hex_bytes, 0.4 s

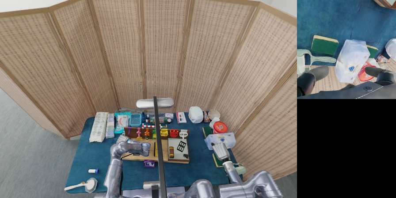R 473 1006 438, 16 90 40, -42 -30 86, 63, tips -15 88 131, -23 144 135, -28 81 85, -45 82 78, -63 85 73. L -210 1117 575, 19 86 47, -92 -1 40, 18, tips -6 94 116, 14 116 145, 16 84 79, 34 90 74, 51 88 66. Camera 1252, -2 73 69, 100 2 0

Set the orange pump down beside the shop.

8008008008008008005718008008008008008008008008008008008008008008007FD7FB809800800800C3B800800800800800800800800800800800800800800800
